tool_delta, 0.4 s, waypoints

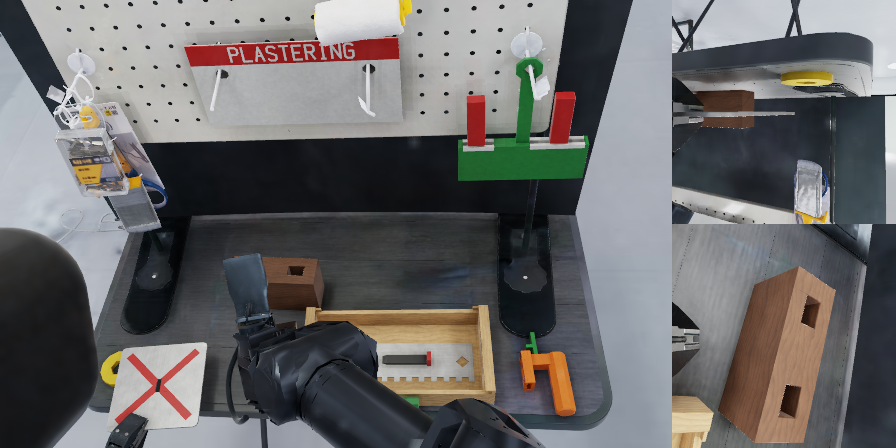R -192 854 513, -11 75 66, 99 -1 17, 5. L -372 842 378, 38 -1 93, -1 -100 -1, 3. Camera 883, -9 76 64, 99 12 0

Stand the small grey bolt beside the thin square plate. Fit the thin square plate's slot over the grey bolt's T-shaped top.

R483466466500500502495 L513506488500504501497
